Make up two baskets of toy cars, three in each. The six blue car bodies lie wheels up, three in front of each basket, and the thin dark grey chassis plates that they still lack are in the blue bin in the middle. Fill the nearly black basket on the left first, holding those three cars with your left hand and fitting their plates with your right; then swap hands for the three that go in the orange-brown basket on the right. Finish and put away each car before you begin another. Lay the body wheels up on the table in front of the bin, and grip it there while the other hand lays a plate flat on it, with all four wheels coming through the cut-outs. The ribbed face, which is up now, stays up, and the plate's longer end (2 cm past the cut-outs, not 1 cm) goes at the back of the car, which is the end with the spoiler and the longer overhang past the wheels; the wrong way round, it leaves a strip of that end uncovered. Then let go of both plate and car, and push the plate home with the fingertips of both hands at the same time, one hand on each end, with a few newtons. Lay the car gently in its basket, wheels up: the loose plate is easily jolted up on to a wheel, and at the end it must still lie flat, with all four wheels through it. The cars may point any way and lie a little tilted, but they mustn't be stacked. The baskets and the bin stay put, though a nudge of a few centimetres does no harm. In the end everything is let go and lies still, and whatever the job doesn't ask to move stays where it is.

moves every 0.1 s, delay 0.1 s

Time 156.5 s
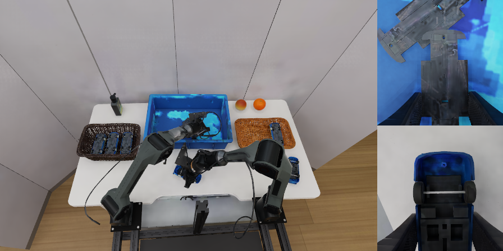C556 R497740339469595509530501596050 L506751403492593537598501519044

R475518502502487505490
R483514503502494504490
R488508504502497504490
R492502504502499503504 L501496497
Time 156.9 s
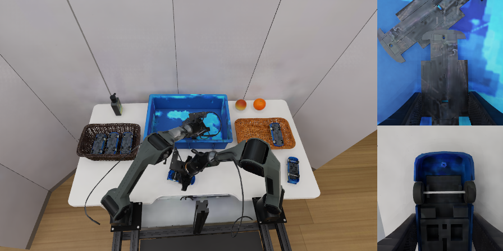C556 R490747338466594504515501599050 L506751403492593537598501519044

R496502502 L502491493
R498501501500500501514 L502477491500501500490
R499501500499500501509 L501462490500502500490
R499501500500500501520 L501447493501504500490
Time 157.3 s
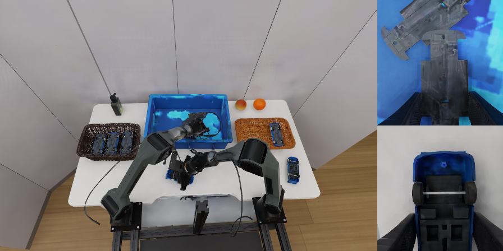C556 R489747338464593505514500599057 L505750401490593535598503519043

R498498501500500501515 L503437498502507498490
R499496501503501502509 L500435500503512498490
R499494501505502503500 L497435501503515497490
R500487502507503509506 L491439497502521497490
